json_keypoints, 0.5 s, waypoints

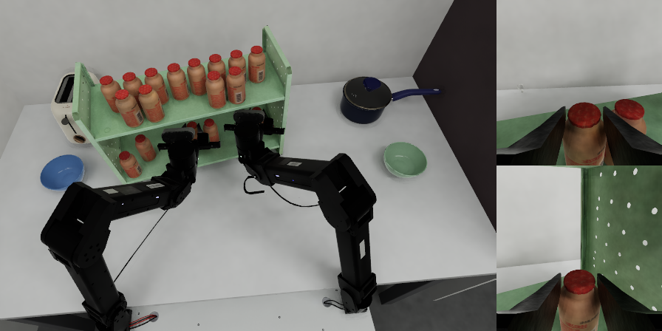R 512 -99 162, 97 -20 -12, -20 -98 0, 36. L 473 94 163, 99 -6 -12, -6 -100 0, 35. Camera -118 -33 843, 54 -3 -84, -9 -100 -2
{"right": {"points": [395.4, -74.7, 176.6, 517.7, -71.5, 161.5, 506.4, -126.1, 161.7]}, "left": {"points": [353.7, 101.8, 177.2, 470.8, 66.5, 162.6, 474.3, 121.7, 162.5]}}

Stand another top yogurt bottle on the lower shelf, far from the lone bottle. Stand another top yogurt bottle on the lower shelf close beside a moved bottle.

{"right": {"points": [399.4, -75.5, 170.3, 520.2, -77.3, 154.2, 511.9, -119.9, 154.9]}, "left": {"points": [359.0, 102.8, 169.3, 476.2, 73.6, 153.2, 479.1, 116.2, 153.5]}}
